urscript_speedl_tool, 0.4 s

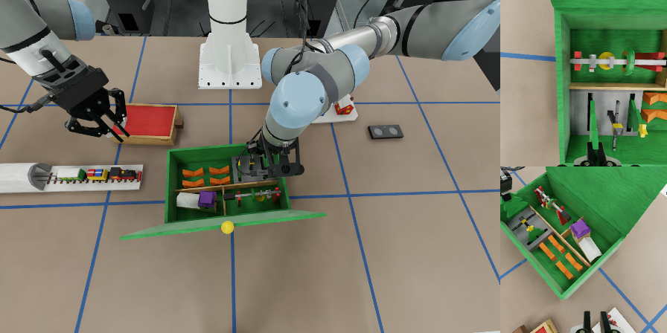R -283 454 284, 27 94 -20, -61 1 -79, 15. L 77 554 297, -3 98 21, -99 0 -13, 6. Camera 707, 4 91 42, 100 -5 0

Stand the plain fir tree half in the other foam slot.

speedl(in_tool([0.000, 0.000, 0.000, 0.00, 0.00, 0.00]), a=5) # right
rq_move(210) # right
speedl(in_tool([-0.002, 0.000, 0.023, 0.00, 0.00, 0.00]), a=5) # left
rq_move(255) # left
